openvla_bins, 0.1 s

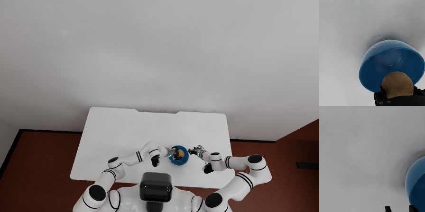R 236 311 1208, -20 6 98, -95 23 -20, 34. L 138 334 1188, 53 27 80, -28 -84 47, 51. Camera 1320, 0 -49 -87

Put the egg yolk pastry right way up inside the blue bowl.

128 128 128 128 128 128 140 128 131 134 128 128 128 166
